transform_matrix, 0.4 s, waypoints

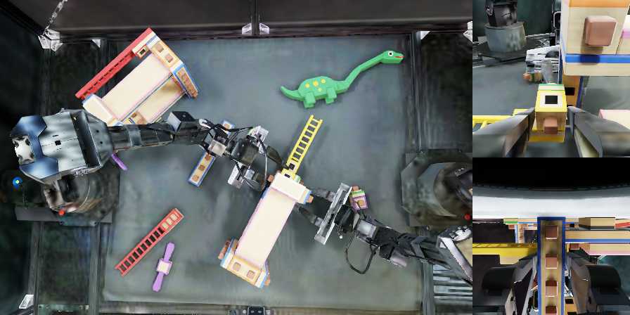R -19 -105 53, 45 88 -17, -89 46 0, 31. L 33 -59 88, -45 -86 -24, -89 46 1, 30. Camera -6 5 862, 10 6 -99, 0 -100 -6
right matrix: -0.075 -0.890 0.449 -0.019 -0.150 0.456 0.877 -0.105 -0.986 -0.001 -0.168 0.053; gripper: 0.031
left matrix: -0.100 -0.890 -0.445 0.033 -0.216 0.456 -0.863 -0.059 0.971 0.009 -0.238 0.088; gripper: 0.030

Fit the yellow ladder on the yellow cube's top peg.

right matrix: -0.084 -0.882 0.464 -0.016 -0.155 0.471 0.868 -0.106 -0.984 0.001 -0.177 0.053; gripper: 0.000
left matrix: -0.112 -0.871 -0.479 0.011 -0.216 0.492 -0.843 -0.057 0.970 0.009 -0.243 0.096; gripper: 0.000
